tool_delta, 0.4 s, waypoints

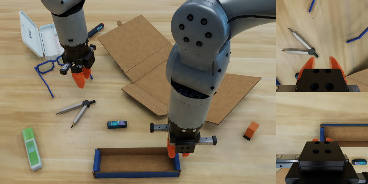R 80 469 268, 0 100 0, -100 0 -1, 19. L -148 452 478, 0 100 3, 27 -2 96, 29. Camera 521, -1 72 69, 100 1 0

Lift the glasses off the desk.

R500500500500500500501 L606556507500502432501
